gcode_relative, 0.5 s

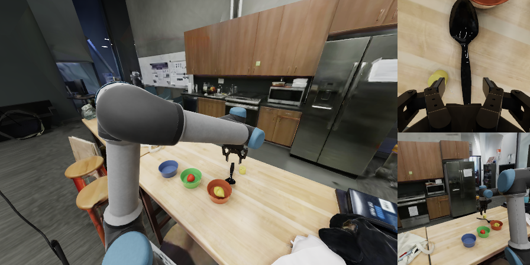R 572 -116 92, 0 0 -100, -15 99 0, 57. Camera -36 -260 576, 77 46 -44, 50 -87 -5

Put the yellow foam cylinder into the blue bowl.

G91 G1 X9.3 Y-18.0 Z-3.2 A0.0 B0.1 C-6.6 S57.0
